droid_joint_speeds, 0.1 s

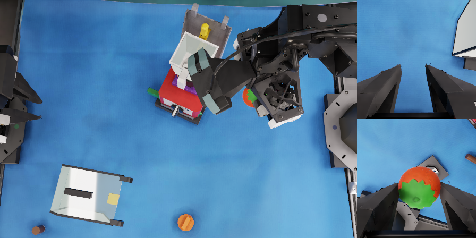R joints -3 -4 2 3 94 -25, 15 -139 262, -4 -4 -100, 94 34 -5, 39. L joints -7 -51 48 1 61 -6, -8 262 226, 0 -50 -87, -100 -2 1, 24. Camera -153 3 790, 22 -1 -97, 1 -100 1

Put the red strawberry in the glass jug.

[-0.18, 0.32, -0.60, -0.02, 0.26, -0.20, 1.00, 0.00, 0.00, 0.00, 0.00, 0.00, 0.00, 0.63]
